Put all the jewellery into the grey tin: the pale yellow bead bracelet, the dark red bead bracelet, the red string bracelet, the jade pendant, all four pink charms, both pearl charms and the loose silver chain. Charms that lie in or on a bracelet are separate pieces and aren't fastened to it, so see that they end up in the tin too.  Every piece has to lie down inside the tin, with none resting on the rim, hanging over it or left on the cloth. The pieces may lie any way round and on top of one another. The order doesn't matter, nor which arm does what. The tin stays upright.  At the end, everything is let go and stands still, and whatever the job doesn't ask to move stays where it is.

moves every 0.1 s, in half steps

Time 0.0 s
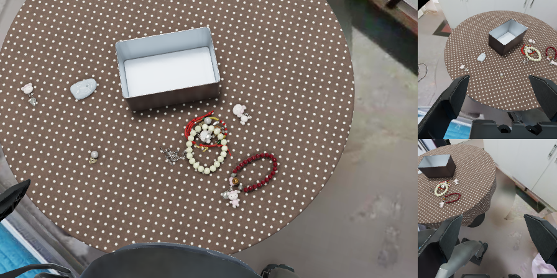C575 R574634253479554581598510519082e564629192 L440635279544553573585501447082e429634217

L523512502499508506460
L545522506499518513460
L570536508499538527460
L583542509498554537475
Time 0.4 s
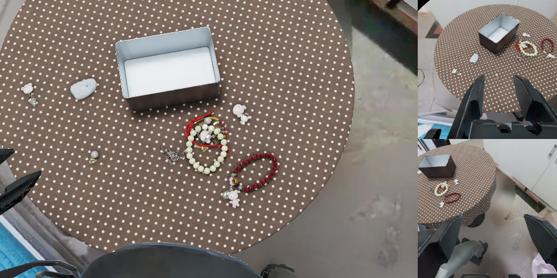C575 R574634253479554581598510519082e564629192 L449639280550558565576508435033e429634219

L586544510497564545487e465460531
L582544508497566545500e457448548
L580542504494566542500
L576540502495566539500
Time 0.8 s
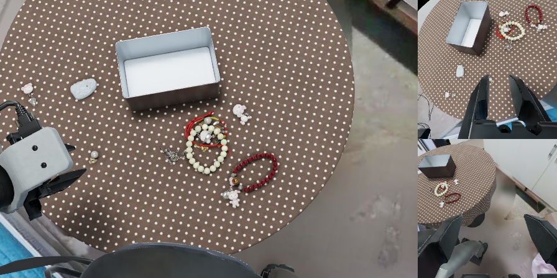C575 R574634253479554581598510519082e564629192 L463646282552574543539524411025e422625229

L570540501494566542500
L565546500493564543500
L564548498491562544500
L560554493487560545500
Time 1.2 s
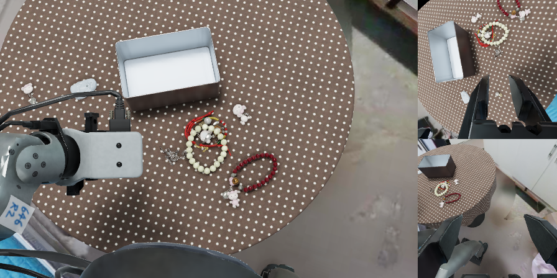C575 R574634253479554581598510519082e564629192 L477650284546586524492530405025e424615250

L555564489486560550500
L549570491486560555500
L548564499491558554500
L549558508496554551500
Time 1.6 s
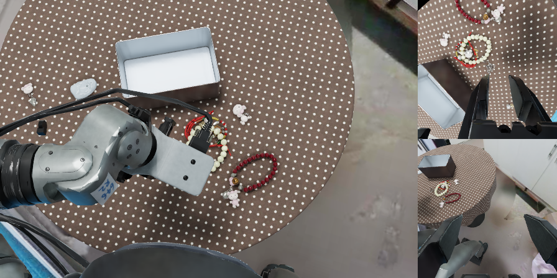C575 R574634253479554581598510519082e564629192 L489660282525597502449515415025e439616270

L550552514499546542500
L547548519502538535500
L533538521504524521500e564490524
L523530520507512510500e541488514
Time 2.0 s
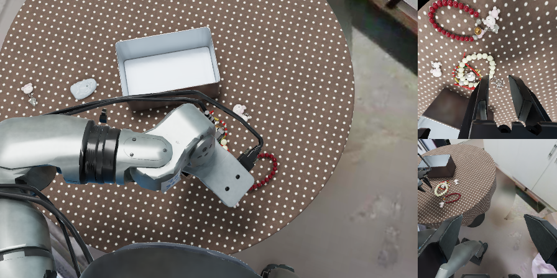C575 R574634253479554581598510519082e564629192 L497669283506600498430503429025e454616277

L511514512
L510502508
L508490512
L509488511505502497500
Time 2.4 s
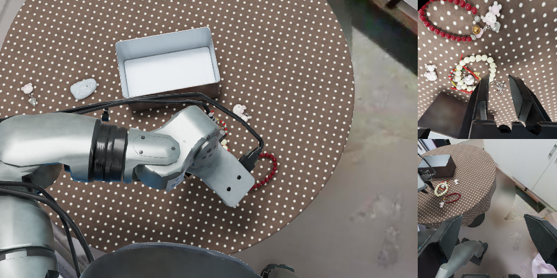C575 R574634253479554581598510519082e564629192 L497672283504600497429501429025e456616277

L509488511505502497500
L511486512505500497500
L508490509
L506492506
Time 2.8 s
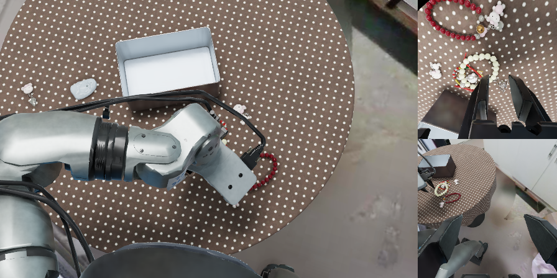C575 R574634253479554581598510519082e564629192 L498671284505600499429503429025e456615277

L504496502
L504496502
hold
hold
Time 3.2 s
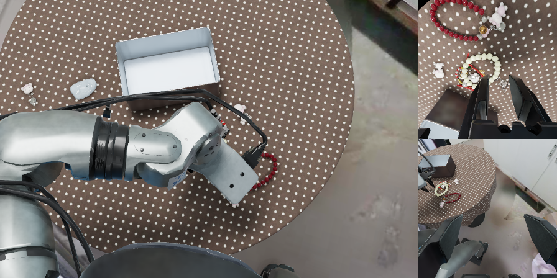C575 R574634253479554581598510519082e564629192 L498670285506600499429503430025e456615277

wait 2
L497516499
L496532501
L496540501
L495540503
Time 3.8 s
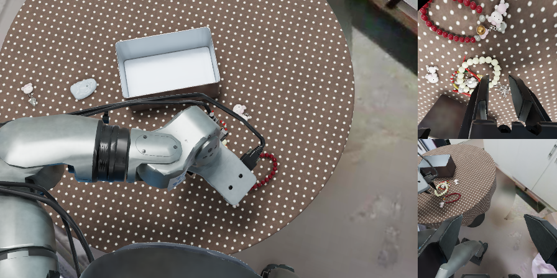C575 R574634253479554581598510519082e564629192 L498675285506600498430503429025e456618277

L495532503
L497526502
L498516501
L498510501
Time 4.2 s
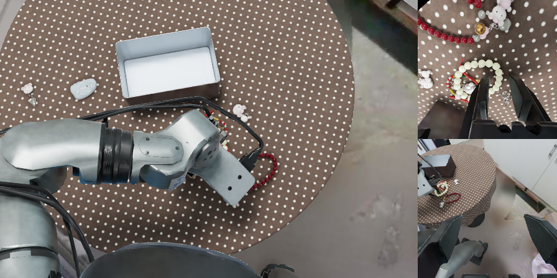C575 R574634253479554581598510519082e564629192 L498678285506600499430503429025e456620276

L496506501
L496504498
L496504498
L496504498
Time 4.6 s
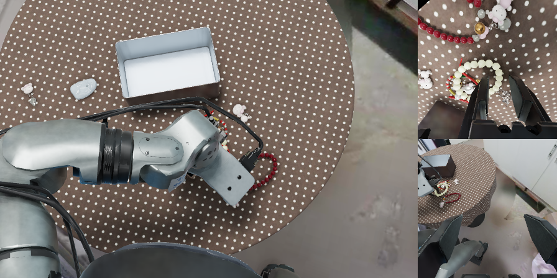C575 R574634253479554581598510519082e564629192 L498678285506600499430503429025e456620276

L497504499
hold
hold
hold
hold
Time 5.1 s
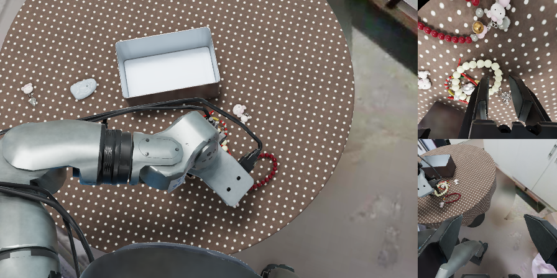C575 R574634253479554581598510519082e564629192 L497679285505600499429503429025e456620276

L500500500500500500476
L500500500500500500476
L500500500500500500489
L500500500500500500492
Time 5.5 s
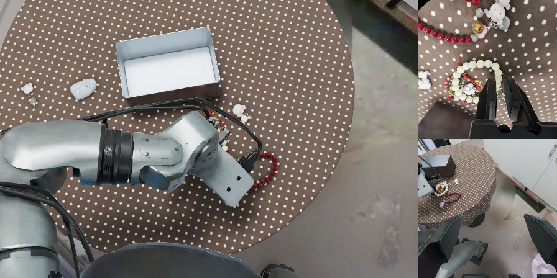C575 R574634253479554581598510519082e564629192 L497679285505600499429503429009e456620276

L500500500500500500492
L500500500500500500492
L500486500
L500470500
L502446499
L503430498
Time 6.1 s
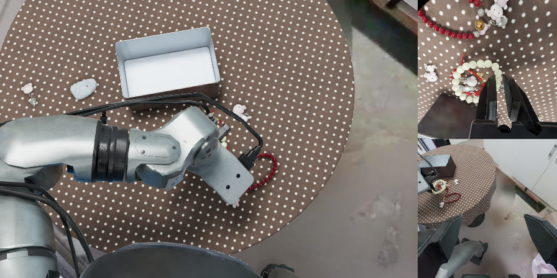C575 R574634253479554581598510519082e564629192 L497673285505600500429504430009e456617277

L504432495
L504440495
L504464495
L503482498e502482503
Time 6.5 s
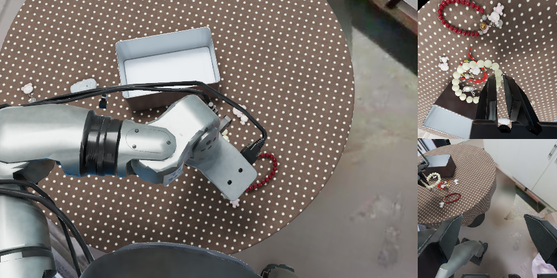C575 R574634253479554581598510519082e564629192 L497664285505600500429504430009e455612278

L503494498e502488503
hold
hold
hold
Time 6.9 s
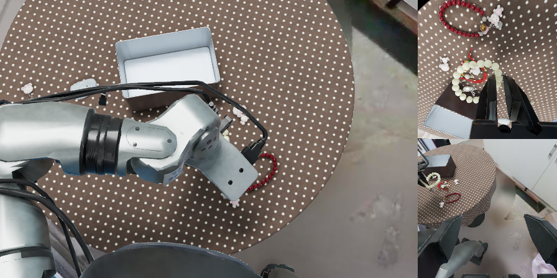C575 R574634253479554581598510519082e564629192 L497664285505600499429503430009e455611278

hold
hold
hold
hold
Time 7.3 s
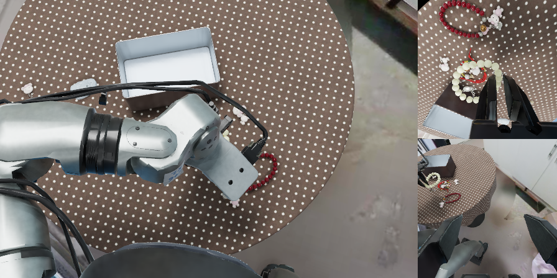C575 R574634253479554581598510519082e564629192 L497664285505600499429503430009e455610278

hold
L493478514503506501492
L486456529504512502492
L463448568512532507492
L447452600517552511492
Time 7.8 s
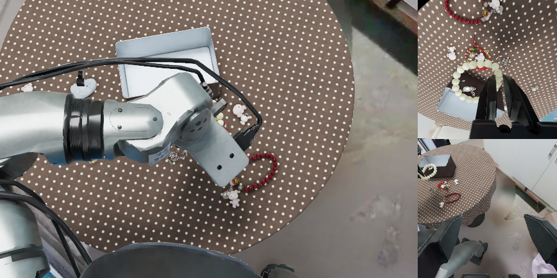C575 R574634253479554581598510519082e564629192 L493657293504600504422505438009e452605278

L434466624523566513492e471458488
L430478626526572517492e488470493
L437510604520562516492
L446534584514550514492
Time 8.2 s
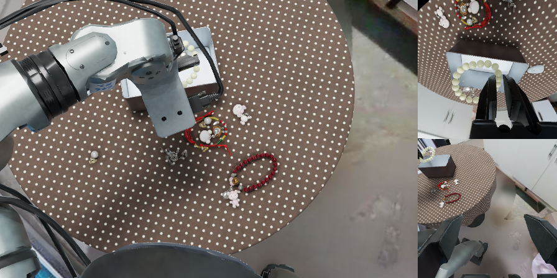C575 R574634253479554581598510519082e564629192 L483654313501599517404505474009e449600277

L462542554509532511492
L472542531506518508492
L483534514503508505492
L490528507
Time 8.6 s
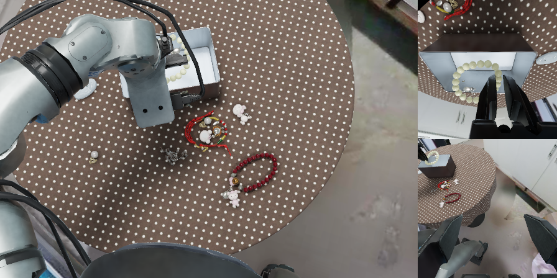C575 R574634253479554581598510519082e564629192 L479661318500598520401503486009e451604278

L491526504
L492530503
L492534503
L493536504
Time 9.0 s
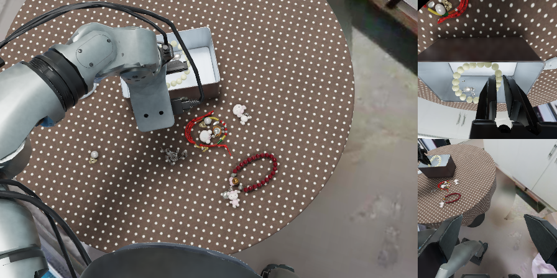C575 R574634253479554581598510519082e564629192 L479666318500598520401503487009e452606278

L492540503
L492544503
L491544504
L492540506
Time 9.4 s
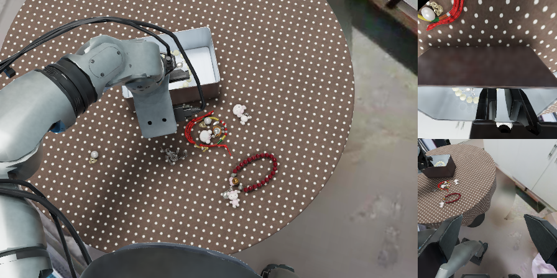C575 R574634253479554581598510519082e564629192 L480674318501598520401503487009e453610278

L489524505
L489512505
L489504502502500503514
L489504502501500504510
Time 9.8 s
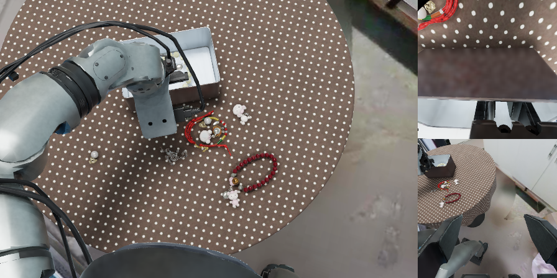C575 R574634253479554581598510519082e564629192 L479675319500598521401503486014e454611278

L491504501499500503507
L493504500
L493502500
L496502498
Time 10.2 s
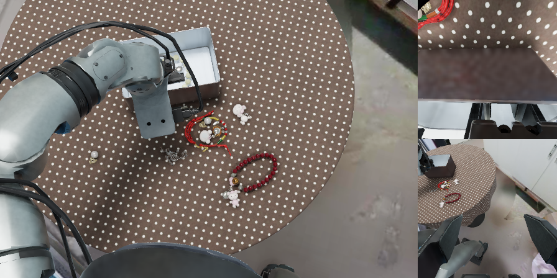C575 R574634253479554581598510519082e564629192 L479676319499598521401502486018e454611278

hold
hold
hold
hold
L498476501
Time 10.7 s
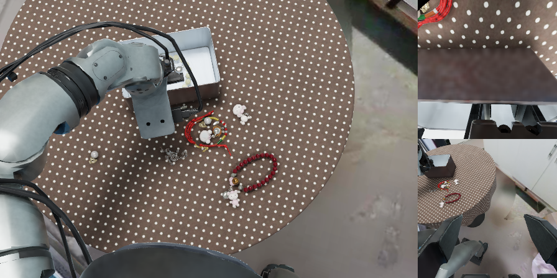C575 R574634253479554581598510519082e564629192 L478676319499598521401502486018e454610278

L500452500
L504410499497504499500
L514382496492510496500
L533378471482528495500
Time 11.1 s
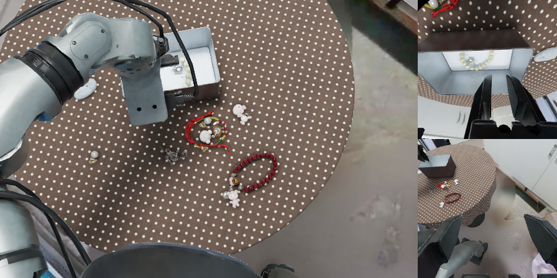C575 R574634253479554581598510519082e564629192 L478659319498598520401500490018e452603278

L552390444473542496500
L573450415467552498500
L588500398464556497500
L572558413470548498500
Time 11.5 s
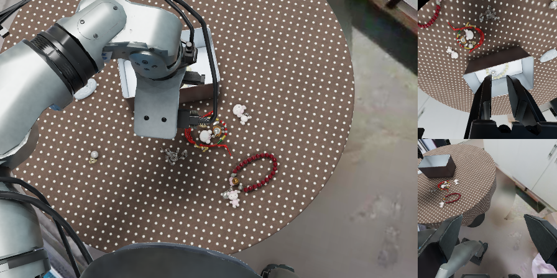C575 R574634253479554581598510519082e564629192 L489652306501600502402500519018e456599279

L550588438476538497500
L520592472489520498500
L509578496499508498500
L504554507
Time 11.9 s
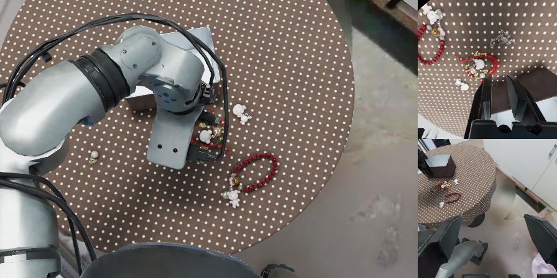C575 R574634253479554581598510519082e564629192 L493668300500600493405502532018e461607280

L506540506
L503518505
L507506503
L506498501
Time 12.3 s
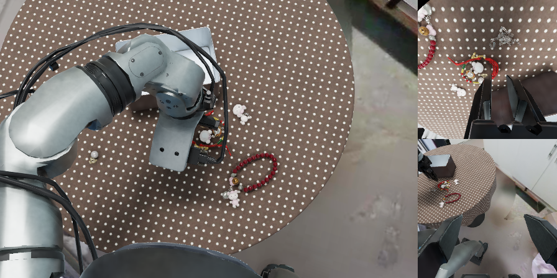C575 R574634253479554581598510519082e564629192 L493672300500600495405502532018e462610279

L506498501
L506498498
L506498498
L506498498
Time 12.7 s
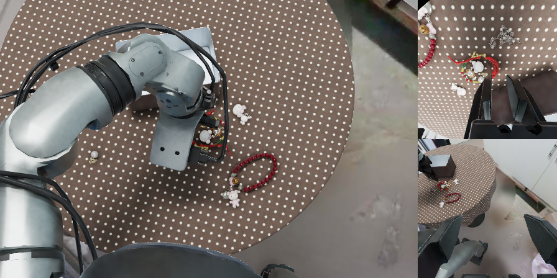C575 R574634253479554581598510519082e564629192 L493672301501600495405502531018e462610279

hold
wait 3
L502512499
L502524499
L498530504
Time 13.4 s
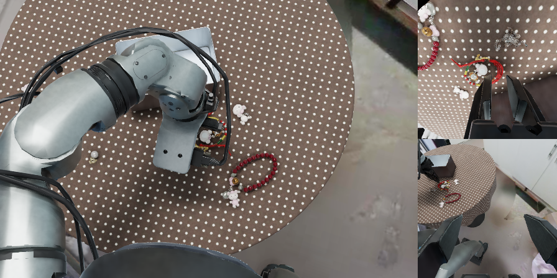C575 R574634253479554581598510519082e564629192 L494675300502600494405504532018e463611279

L494530506
L494524506
L493520504
L492512503
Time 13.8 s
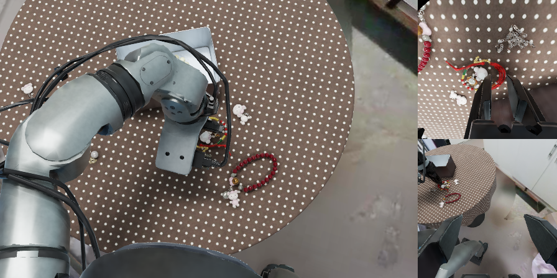C575 R574634253479554581598510519082e564629192 L495678300503600494405504531018e464614279

L492508503
L492504503
L492504503
L491504501
L491504501
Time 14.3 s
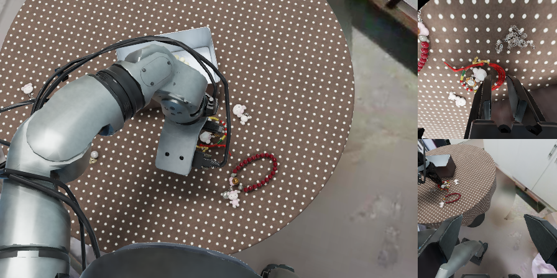C575 R574634253479554581598510519082e564629192 L494679300502600494405504531018e464614279

L494502502
L497500502
L497500502
hold
L500500500497500499482
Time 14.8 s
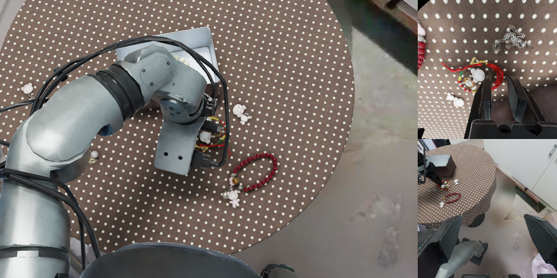C575 R574634253479554581598510519082e564629192 L494679300502600494405503531012e464614279

L500500500500500500482
L500500500500500500494
L500500500500500500495
hold
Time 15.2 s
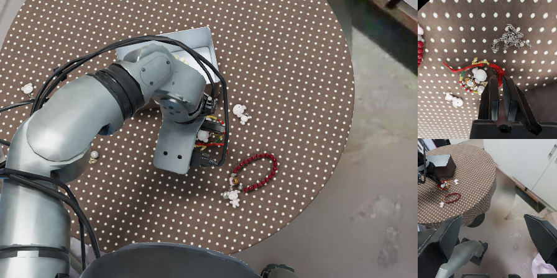C575 R574634253479554581598510519082e564629192 L493679301501600494405503531005e464614279

hold
L502486499
L502470499
L503446498
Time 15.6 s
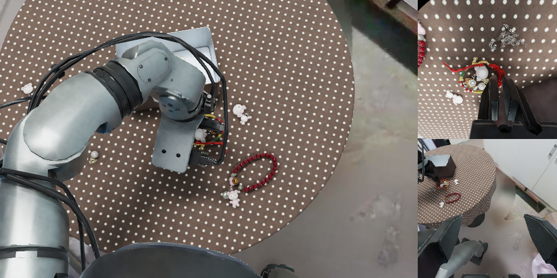C575 R574634253479554581598510519082e564629192 L493676301500600495405502532005e464612279

L505430497
L508432497
L511440495
L508464494
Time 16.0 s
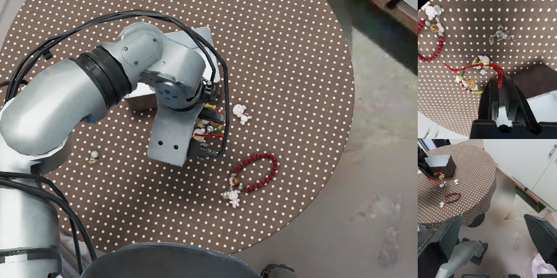C575 R574634253479554581598510519082e564629192 L493665301500600495405502532005e461607280

L507482496
L503494498
L503496501
L506496501
L504496502
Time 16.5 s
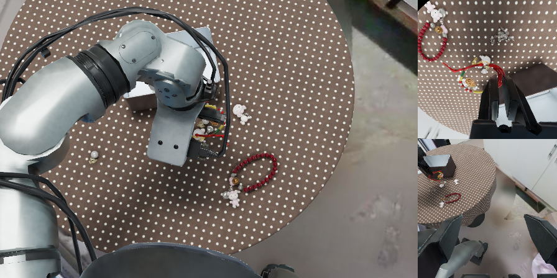C575 R574634253479554581598510519082e564629192 L493664300500600494405502532005e461606280

L503496501
L503496501
L503496501
hold
